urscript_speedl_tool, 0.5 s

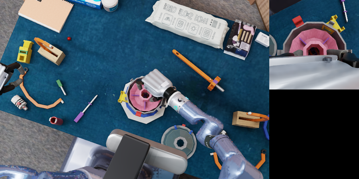R 45 1186 183, -38 87 -31, -67 -2 74, 46, tips -23 74 135, -29 137 135, -29 84 76, -47 87 73, -63 88 64. L -388 1052 222, 72 69 8, 29 -41 87, 14, tips 32 90 131, 37 124 129, 36 85 76, 53 87 71, 71 91 66. Camera 1363, 0 99 17, 100 0 0

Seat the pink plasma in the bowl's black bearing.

speedl(in_tool([-0.010, 0.000, 0.017, 0.00, 0.00, 0.00]), a=5) # right
rq_move(255) # right
set_thumb([0.000, 0.000, 0.000]) # right
set_index([0.000, 0.000, 0.000]) # right
set_middle([0.000, 0.000, 0.000]) # right
set_ring([0.000, 0.000, 0.000]) # right
set_little([0.000, 0.000, 0.000]) # right
speedl(in_tool([0.000, 0.000, 0.000, 0.00, 0.00, 0.00]), a=5) # left
rq_move(203) # left
set_thumb([0.000, 0.000, 0.000]) # left
set_index([0.000, 0.000, 0.000]) # left
set_middle([0.000, 0.000, 0.000]) # left
set_ring([0.000, 0.000, 0.000]) # left
set_little([0.000, 0.000, 0.000]) # left
